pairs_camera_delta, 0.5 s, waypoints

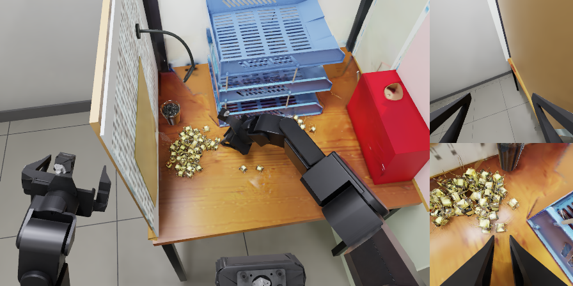R 33 -10 1059, -61 17 78, 38 -79 47, 24. L -267 45 678, -3 -62 79, 95 21 21, 99. Camera 931, 0 -51 -86

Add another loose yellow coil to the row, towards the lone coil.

R: position x=-18 y=-2 z=+9 rotation rx=-0.1 ry=-0.1 rz=+0.0 grip=+1
